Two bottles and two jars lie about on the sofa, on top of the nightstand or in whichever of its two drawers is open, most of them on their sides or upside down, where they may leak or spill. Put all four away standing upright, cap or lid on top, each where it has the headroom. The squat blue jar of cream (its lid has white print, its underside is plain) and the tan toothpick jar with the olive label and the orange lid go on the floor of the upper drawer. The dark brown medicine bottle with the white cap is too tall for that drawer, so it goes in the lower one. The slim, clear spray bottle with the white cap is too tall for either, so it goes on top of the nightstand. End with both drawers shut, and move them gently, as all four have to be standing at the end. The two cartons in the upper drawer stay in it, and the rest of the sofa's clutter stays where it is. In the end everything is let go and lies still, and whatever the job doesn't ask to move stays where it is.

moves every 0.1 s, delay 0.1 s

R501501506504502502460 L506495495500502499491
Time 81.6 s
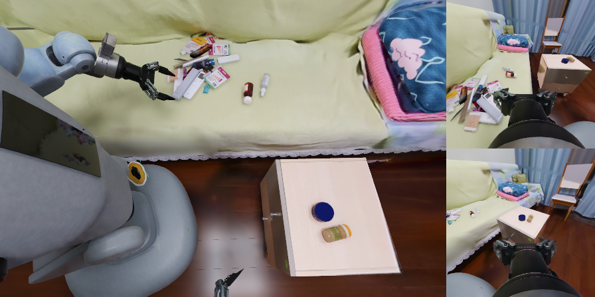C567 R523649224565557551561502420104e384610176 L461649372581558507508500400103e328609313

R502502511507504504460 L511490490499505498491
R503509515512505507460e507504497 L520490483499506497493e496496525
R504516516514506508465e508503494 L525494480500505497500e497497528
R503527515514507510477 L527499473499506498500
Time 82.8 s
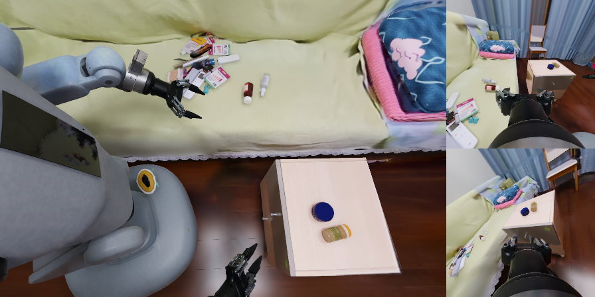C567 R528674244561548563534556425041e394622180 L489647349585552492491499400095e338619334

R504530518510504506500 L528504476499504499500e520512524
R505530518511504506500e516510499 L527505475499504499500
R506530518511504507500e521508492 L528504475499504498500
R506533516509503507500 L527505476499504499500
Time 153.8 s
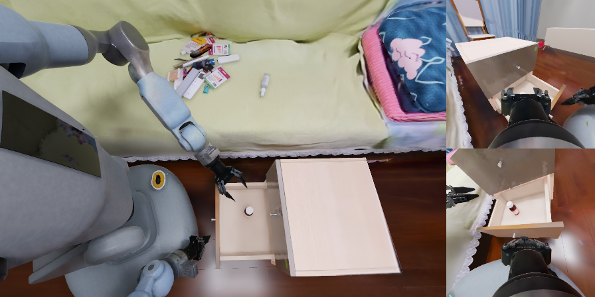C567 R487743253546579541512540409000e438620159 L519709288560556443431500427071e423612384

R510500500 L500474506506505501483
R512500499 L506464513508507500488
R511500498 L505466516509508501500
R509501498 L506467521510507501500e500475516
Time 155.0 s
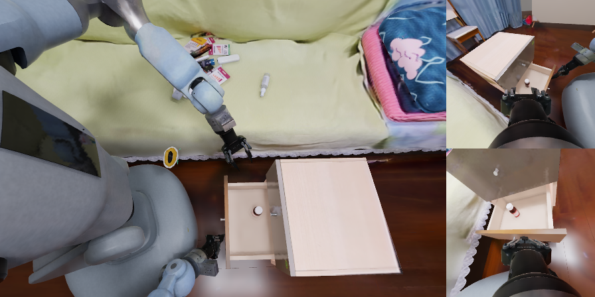C567 R505743255545579542513541410000e446622161 L523685313541579455415516450055e426588397

R537499498 L509489534510505502500e504484504
R537499498 L510489535510505502500
R537499498 L510489535510506502500
R537499498 L510491536510506502500
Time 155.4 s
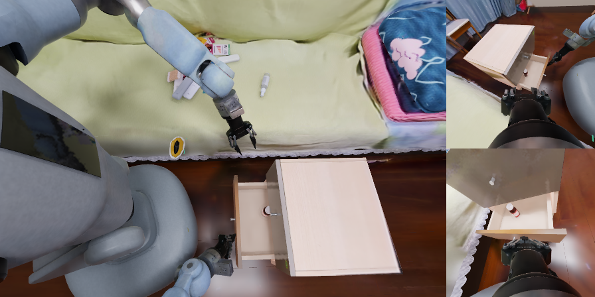C567 R517744255545579542513541410000e451624163 L526681327535587464410519460055e429580398

R537499498 L510492535510505502500
R537499498 L510492533511506503500
R537499498 L510493533511506503500
R537499498 L511492534511506502500
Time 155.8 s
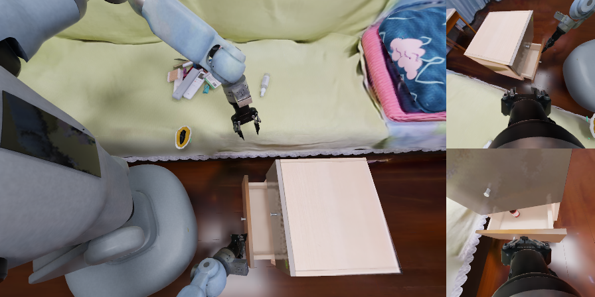C567 R529744255545579542513540410000e456625166 L529678341528592474407520471055e433573398

R536499498 L509494535511506502500
R536499498 L510494534511506503500
R536499498 L510494534511506503500
R535498498 L511494534512506503500
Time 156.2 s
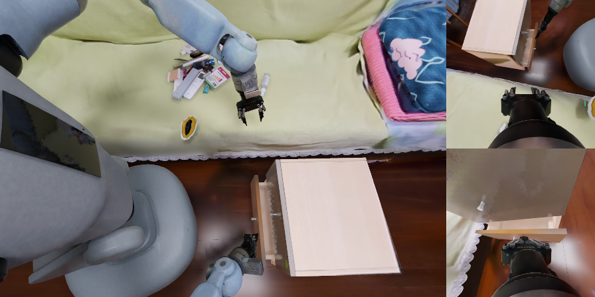C567 R541744255545579542513540409000e461627170 L532676355523596487404520482055e438567396

R532498498 L510495534512506503500e513493494
R525498498 L511495533512507503500e513495493
R518499498 L511495533512507503500
R510499498 L511496534513507503500
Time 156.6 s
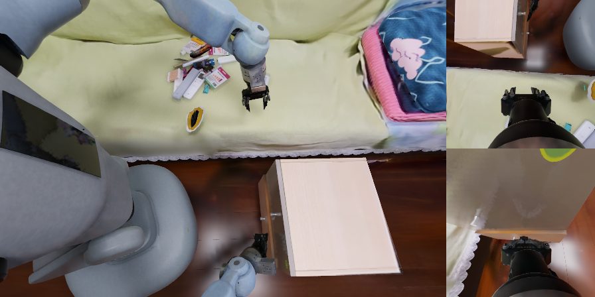C567 R549744255545579542513540409000e465627173 L536674368518598502402518495055e443564394

R505499498 L510496535514507503500
R503499498 L510497535515507503500
R503499498 L510497534515508503500
R503499498 L510498533516508504500
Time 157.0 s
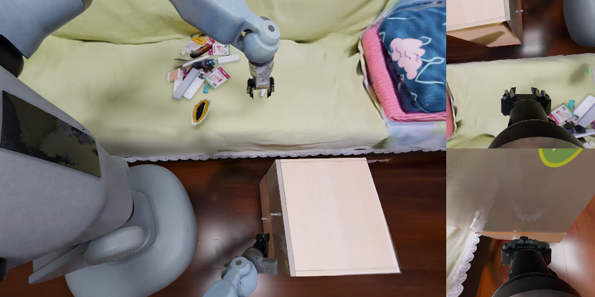C567 R550744255545579542513540409000e465628173 L540673382515597520401514509055e450560390

R503499498 L510499534517508504500
R503499499 L510499532517509504500e516503487
R502500499 L508500531517509505500e514506488
L508504529512506504500
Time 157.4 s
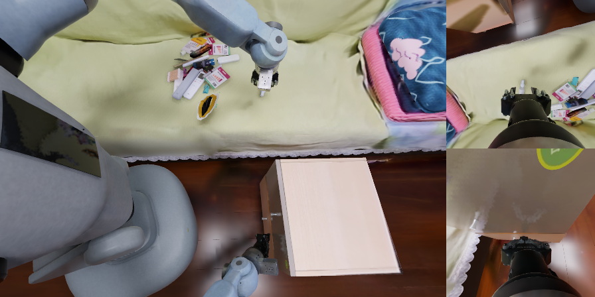C567 R550743255546579542513540409000e465628173 L544671397514590542403504523055e456560385

L509506529508505502500
L508506531504502501500
L507508525
L507507519
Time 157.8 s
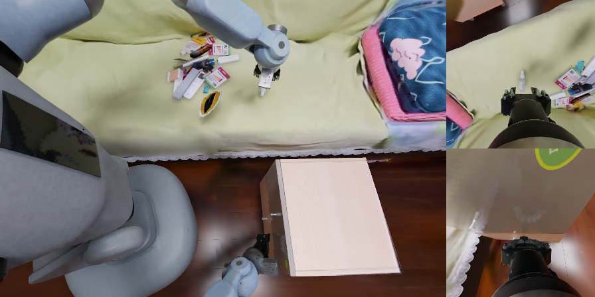C567 R550744255546579541513540409000e465628173 L547673407514587547404501527055e458562383

L503505511
L502507507
L502509505
L501510505
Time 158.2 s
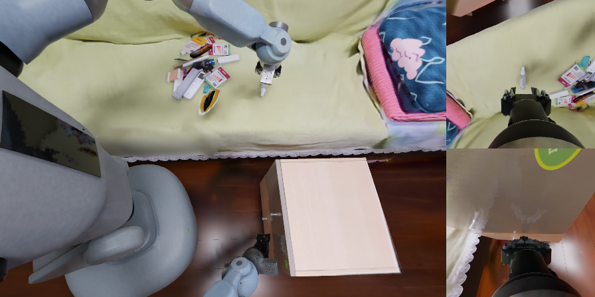C567 R550744255546579541513540409000e465628173 L548676412514587547404501527055e459564382

L501508504
L502507503
L501507502
L501507502
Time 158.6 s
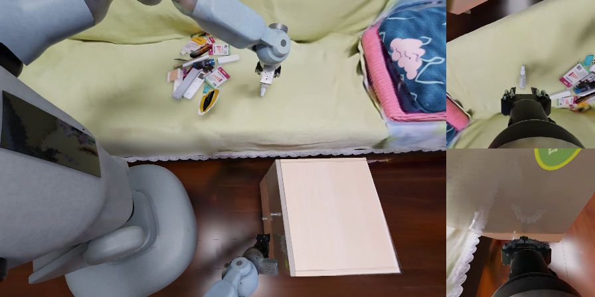C567 R550744255546579541513540409000e465628174 L549678414514587547404501527055e460567381

L501507502
L501505502
L500503500
L500502499
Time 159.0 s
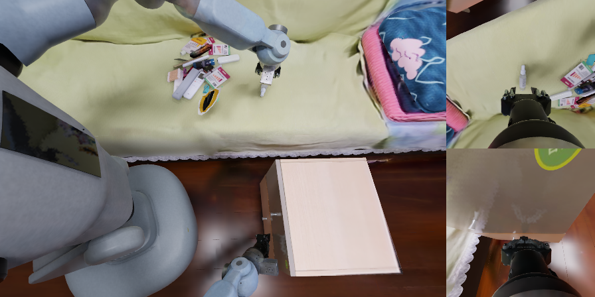C567 R550744255546579541513540409000e465628174 L549679415514587547404501527055e461568380

L500502498
L500502498
L500502498
L500502498
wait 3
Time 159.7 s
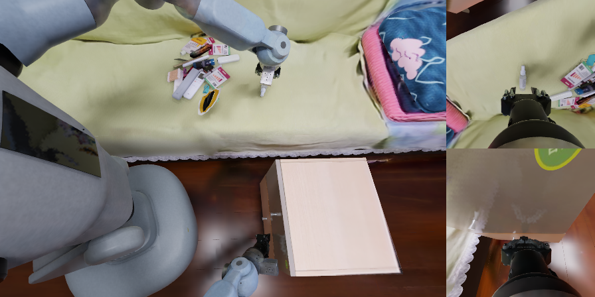C567 R550744255546579541513540409000e465627173 L549680414514587547404500527055e461569379

hold
R492500500 L501511503502500500500
R484500500 L503522507503499499500
R472497500499499501540 L501531509
R464495500499499501540 L500532513
R467482502500499501540 L500523512
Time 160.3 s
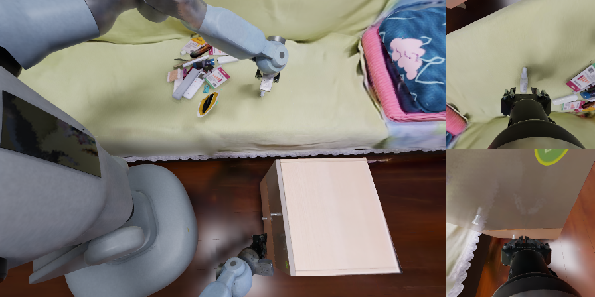C567 R544742254547579540512539409027e462625169 L551690417514586549404501527055e463575376

R472473503500499501533 L500514509
R479467504501499500521 L501509506
R483467505501499501511 L501507504
R486468504 L500506503
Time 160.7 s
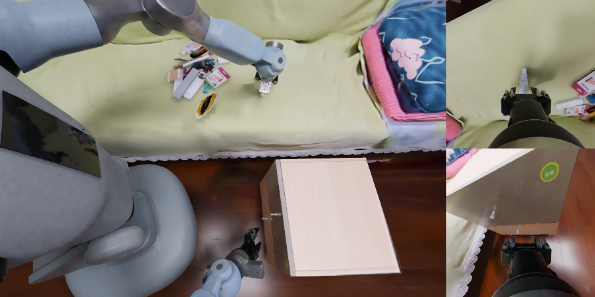C567 R536730253547579539512539409060e459620162 L551695419514586550404500526055e465580373

R492473505 L500502502501500500460
R492481504 L500500501501500500460
R491490502 L500500500500500500460
R493493501 L500500500500500500474
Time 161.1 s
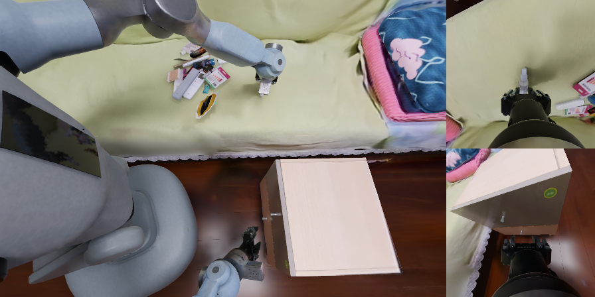C567 R536721254547579540512539409060e458616158 L551696420514585550404500526027e465581372

R493498501 L500493500500500500474
R494501501 L500486500500500500474
R494503501 L501472501495497498490e489484518
R494503501 L501464502491494497490e484480523
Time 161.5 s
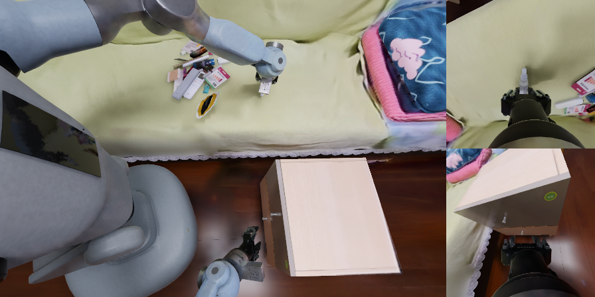C567 R536720254547579540512539409060e458615157 L550692419513587548403500526028e463578375

R494503501 L503463502490494496490
R494503500 L504477499494497497490
R495502500 L501482499495498498490
R496502500 L499483499495497499490
